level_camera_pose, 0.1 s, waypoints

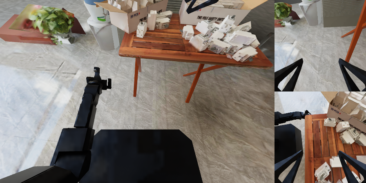R 190 128 443, -58 81 11, 20 1 98, 99. L -237 515 391, -6 55 83, 99 12 -1, 99. Base. Camera 286, 1 86 50, 100 -1 0
R547532361442581511520501598099 L441629348494555583599512499099 B500500500

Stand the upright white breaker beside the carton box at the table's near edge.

R547532361442581510519501598099 B505500501
